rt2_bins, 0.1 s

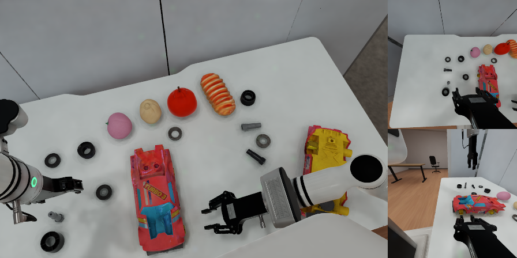R 230 -18 68, 9 83 -54, 99 -11 0, 30. L 333 252 188, 18 0 -98, 1 -100 0, 62. Camera 122 48 748, 43 -12 -89, -28 -96 0

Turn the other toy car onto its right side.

0 128 130 124 130 127 129 132 128 128 128 128 128 128 0
